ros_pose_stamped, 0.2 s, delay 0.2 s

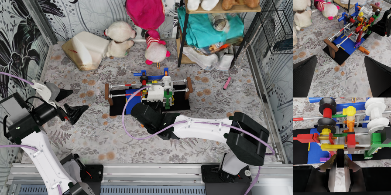R 276 -1 150, 93 6 -36, 4 -100 -6, 14. L 211 265 294, 71 -68 -16, -69 -72 1, 89. Camera -157 -10 963, 49 3 -87, 1 -100 -3
right_pose: {position: {x: 0.2756, y: -0.0011, z: 0.1499}, orientation: {x: -0.826, y: -0.001, z: -0.563, w: 0.035}}
right_gripper: {position: 0.0139}
left_pose: {position: {x: 0.2114, y: 0.2654, z: 0.2935}, orientation: {x: 0.707, y: -0.280, z: 0.601, w: 0.246}}
left_gripper: {position: 0.0894}

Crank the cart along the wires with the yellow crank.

right_pose: {position: {x: 0.2647, y: 0.0016, z: 0.1287}, orientation: {x: -0.840, y: -0.039, z: -0.541, w: 0.023}}
right_gripper: {position: 0.0074}
left_pose: {position: {x: 0.2113, y: 0.2653, z: 0.2935}, orientation: {x: 0.707, y: -0.280, z: 0.601, w: 0.247}}
left_gripper: {position: 0.0902}
